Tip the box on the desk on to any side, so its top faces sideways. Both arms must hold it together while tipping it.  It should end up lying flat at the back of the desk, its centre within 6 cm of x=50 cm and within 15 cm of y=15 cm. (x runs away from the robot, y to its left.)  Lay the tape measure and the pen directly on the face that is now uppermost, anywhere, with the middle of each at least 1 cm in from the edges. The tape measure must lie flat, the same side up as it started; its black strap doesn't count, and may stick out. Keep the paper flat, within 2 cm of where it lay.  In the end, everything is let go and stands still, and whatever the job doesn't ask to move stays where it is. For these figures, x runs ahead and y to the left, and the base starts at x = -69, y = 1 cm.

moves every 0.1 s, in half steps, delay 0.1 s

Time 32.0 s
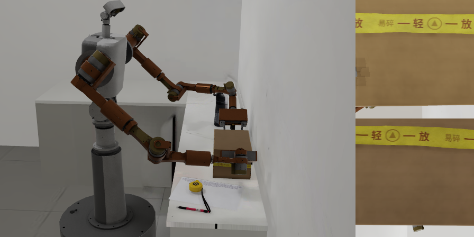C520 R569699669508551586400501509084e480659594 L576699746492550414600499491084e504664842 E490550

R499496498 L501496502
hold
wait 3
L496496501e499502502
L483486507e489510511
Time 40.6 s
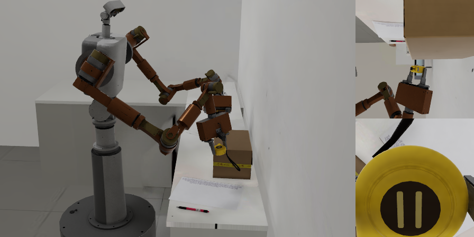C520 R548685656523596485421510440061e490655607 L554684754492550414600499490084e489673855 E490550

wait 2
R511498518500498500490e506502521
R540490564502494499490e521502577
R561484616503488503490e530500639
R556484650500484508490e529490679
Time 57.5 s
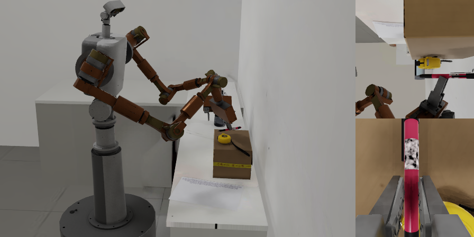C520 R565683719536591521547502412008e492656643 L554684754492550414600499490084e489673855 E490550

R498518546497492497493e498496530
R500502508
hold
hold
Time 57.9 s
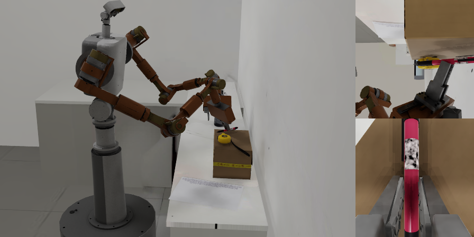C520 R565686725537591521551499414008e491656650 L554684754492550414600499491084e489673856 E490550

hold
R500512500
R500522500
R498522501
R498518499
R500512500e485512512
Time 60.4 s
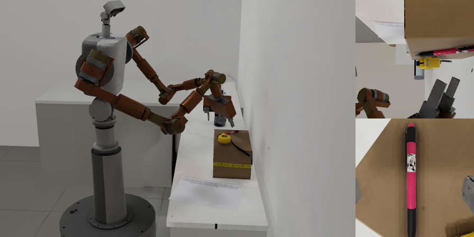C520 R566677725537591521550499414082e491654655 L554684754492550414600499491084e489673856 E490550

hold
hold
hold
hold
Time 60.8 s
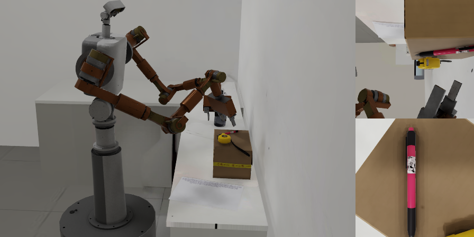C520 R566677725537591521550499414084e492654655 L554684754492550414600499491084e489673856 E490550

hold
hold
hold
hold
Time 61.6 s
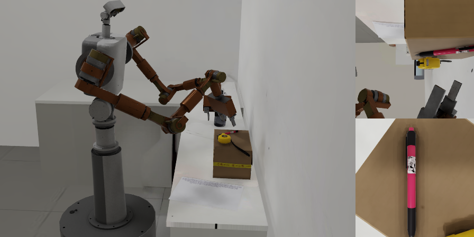C520 R566677725537591521550499414084e492654655 L554684754492550414600499491084e489673856 E490550

hold
hold
hold
hold
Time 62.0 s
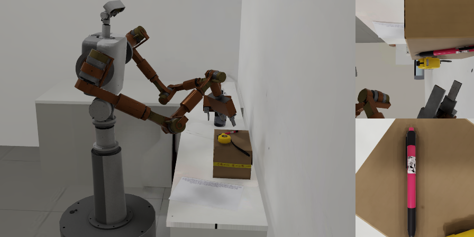C520 R566677725537591521550499414084e492654655 L554684754492550414600499491084e489673856 E490550

done
